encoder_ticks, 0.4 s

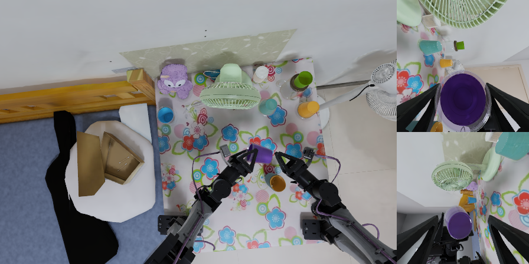R joints 31 79 21 51 -14 83, 308 -75 199, 70 71 -12, -2 -14 -99, 83. L joints -40 87 28 54 2 -83, 320 29 208, 73 -67 -8, -2 -14 99, 77. Camera 329 162 1057, 7 7 -99, 1 -100 -7
2404,2944,2287,2628,1888,2997,83,1587,3040,2369,2662,2073,1102,77

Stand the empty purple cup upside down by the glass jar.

2425,2918,2246,2708,1900,3068,84,1594,3081,2382,2732,2076,1027,75
